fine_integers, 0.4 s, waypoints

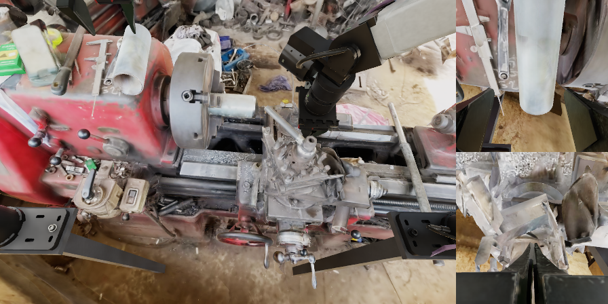R 234 -180 -27, 26 -7 -96, -10 -99 4, 0. L 393 262 145, 34 2 -94, 8 -100 0, 84. Camera -84 7 412, 52 0 -85, 1 -100 0
23360,-17958,-2671,30528,-1419,4171,0,39287,26199,14473,-30817,-1236,-5344,8407

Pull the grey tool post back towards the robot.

20139,-17458,-2687,31070,-1436,2800,0,39156,26285,14489,-30712,-1143,-5212,8658
